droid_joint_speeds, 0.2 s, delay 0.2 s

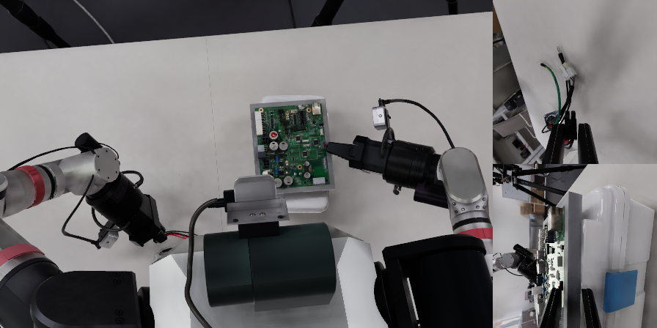R joints 2 -32 -2 -90 74 -63 67, 257 -187 151, 37 84 -40, -2 -43 -90, 18. L joints -58 57 -97 -81 124 47 -26, 126 198 63, -52 -44 -73, 74 19 -64, 11. Camera 85 14 1212, 15 -1 -99, -10 -100 0

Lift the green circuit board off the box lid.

[0.00, 0.00, 0.00, 0.00, 0.00, 0.00, 0.00, 1.00, 0.00, 0.00, 0.00, 0.00, 0.00, 0.01, 0.00, 0.69]
